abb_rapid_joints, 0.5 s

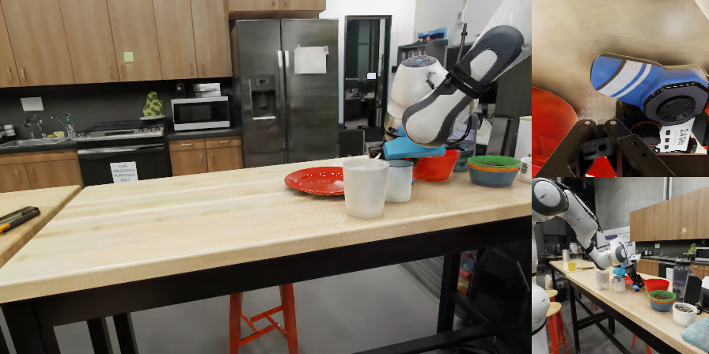R joints -11 0 -5 -134 -27 159 44, 584 -175 29, 37 -28 -89, 61 79 0, 60. Camera 22 625 307, 80 -53 -28, -57 -82 -6
MoveAbsJ [-10.8,0.3,-5.4,-133.5,-27.2,158.7,44.5], vmax, fine, tool0;
g_MoveTo 59.9;

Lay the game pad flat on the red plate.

MoveAbsJ [-10.0,-4.6,-6.4,-136.1,-14.9,161.7,22.5], vmax, fine, tool0;
g_MoveTo 20.6;
